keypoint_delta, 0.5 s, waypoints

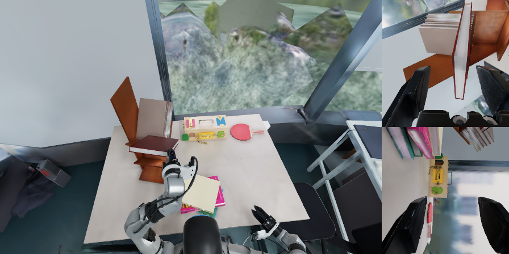R 282 906 239, -63 1 77, -1 -100 1, 58. L -98 577 343, -22 42 88, -22 86 -46, 53. Camera 1044, -2 76 65, 100 3 0

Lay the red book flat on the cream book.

R500500500500505500500496500 L481536548494505494492498500
